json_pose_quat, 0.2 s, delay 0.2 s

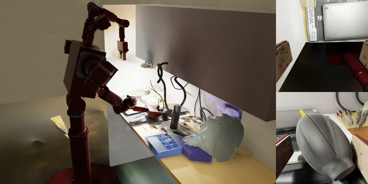R 561 -53 32, 95 -19 -23, -20 -98 0, 62. L 384 383 377, 1 -4 -100, 1 -100 4, 74. Camera -304 -1656 858, 35 87 -34, 93 -38 0
{"right": {"position": [0.561, -0.053, 0.032], "rotation": [0.060, 0.781, -0.079, 0.617], "gripper": 0.062}, "left": {"position": [0.384, 0.383, 0.377], "rotation": [0.020, 1.000, 0.006, 0.004], "gripper": 0.074}}

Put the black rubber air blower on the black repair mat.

{"right": {"position": [0.567, -0.052, 0.031], "rotation": [0.064, 0.778, -0.079, 0.620], "gripper": 0.061}, "left": {"rotation": [0.019, 1.000, 0.005, 0.003]}}
